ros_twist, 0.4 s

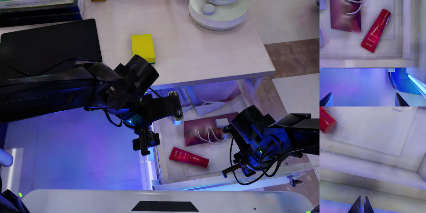R 163 -207 -42, 7 -1 -100, 41 -91 4, 2. L 224 37 46, 5 -38 -92, -99 -16 1, 60. Camera -35 18 616, 50 1 -87, 1 -100 0

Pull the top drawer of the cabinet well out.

right_twist: {linear: {x: -0.028, y: -0.002, z: 0.001}, angular: {x: 0.00, y: 0.02, z: -0.11}}
right_gripper: {position: 0.004}
left_twist: {linear: {x: 0.000, y: 0.000, z: 0.000}, angular: {x: 0.00, y: 0.00, z: 0.00}}
left_gripper: {position: 0.060}
